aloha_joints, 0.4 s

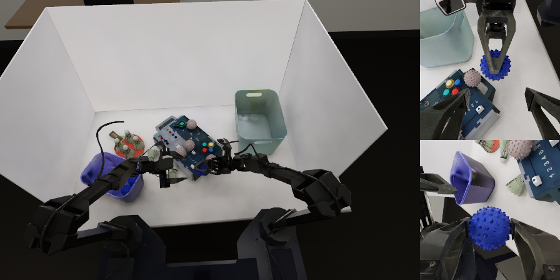R joints 28 -11 56 92 40 -55, 229 -8 216, 17 84 -52, 22 -55 -81, 54. L joints -17 -19 58 -80 50 136, 219 58 244, 16 -85 -51, -95 0 -30, 70. Camera -186 -22 1054, 55 -3 -83, -6 -100 0
[-0.304, -0.333, 1.008, -1.398, 0.868, 2.377, 0.99, 0.487, -0.199, 0.980, 1.607, 0.694, -0.958, 0.77]

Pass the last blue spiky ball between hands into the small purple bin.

[-0.320, -0.325, 1.009, -1.418, 0.864, 2.378, 1.00, 0.503, -0.158, 0.974, 1.672, 0.709, -1.031, 0.51]
